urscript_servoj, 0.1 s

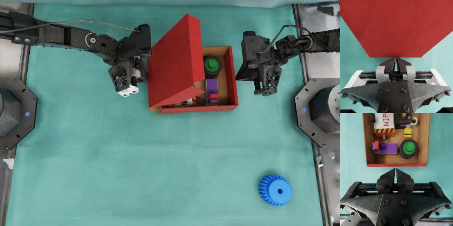R joints -33 -10 61 46 22 -76, 103 -211 50, -2 46 -89, 100 3 -1, 0. L joints 22 10 38 -57 20 66, 99 65 50, -9 -55 -83, -98 -7 16, 0. Camera -140 10 680, 21 -2 -98, -1 -100 2
servoj([-0.5807, -0.1702, 1.0694, 0.8095, 0.3886, -1.3209]) # right
rq_move(255) # right
servoj([0.3810, 0.1781, 0.6693, -0.9865, 0.3558, 1.1446]) # left
rq_move(255) # left

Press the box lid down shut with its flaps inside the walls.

servoj([-0.5825, -0.1711, 1.0558, 0.8154, 0.3891, -1.3298]) # right
servoj([0.3665, 0.1916, 0.6331, -0.9350, 0.3647, 1.0748]) # left
